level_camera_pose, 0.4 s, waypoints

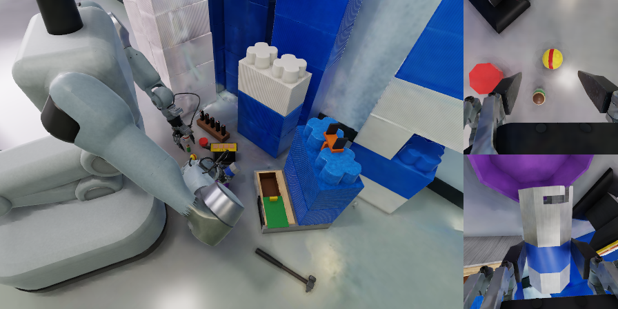R -15 928 618, 42 75 51, -53 -26 81, 52. L -234 947 798, 32 91 -27, -63 -1 -77, 72. Camera 1022, 0 79 62, 100 0 0
R496732404542575551447474581052 L442737449532591473437499423072

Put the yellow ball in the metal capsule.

R496732405542575551447474581012 L440737448530591471430500428072
